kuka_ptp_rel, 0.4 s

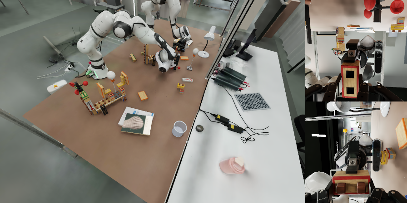R joints 17 47 11 -96 104 107 -56, 560 9 183, -5 100 3, 0 3 -100, 64. L joints -38 46 17 -99 -114 93 -38, 565 26 184, -6 -100 0, 100 -6 0, 32. Camera 865 -1173 860, -23 55 -80, 89 46 6

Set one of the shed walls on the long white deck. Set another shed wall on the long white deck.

R: PTP_REL {A1 -0.02, A2 0.02, A3 0.01, A4 0.06, A5 -0.01, A6 0.04, A7 0.10}
R: GRIP(23.5)
L: PTP_REL {A1 0.08, A2 0.03, A3 -0.05, A4 0.01, A5 -0.22, A6 0.09, A7 0.05}
L: GRIP(47.0)
